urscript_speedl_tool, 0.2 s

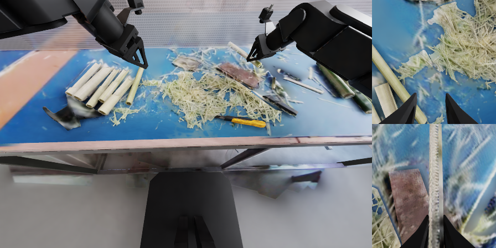R 271 239 457, -20 84 51, 93 0 37, 17. L -143 182 327, 27 91 31, 80 -3 -60, 36. Base. Camera 305, -1 86 50, 100 1 0

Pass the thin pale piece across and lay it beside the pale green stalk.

speedl(in_tool([-0.004, -0.111, -0.013, 0.41, -0.02, -0.58]), a=5) # right
rq_move(255) # right
speedl(in_tool([0.058, 0.029, -0.011, -0.19, 0.08, 0.44]), a=5) # left
rq_move(159) # left
set_base([0.000, 0.000, 0.00])
